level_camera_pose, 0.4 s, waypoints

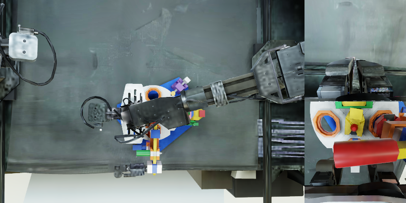R -12 761 -11, -9 100 0, -2 0 -100, 38. L -292 608 114, 10 99 0, 2 0 -100, 0. Camera 852, 6 100 3, 100 -6 0
R497690247491600500498500400038 L427652279510599500502500400000

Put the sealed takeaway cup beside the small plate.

R497690247491600500498500400000 L428653278509600500502500400000
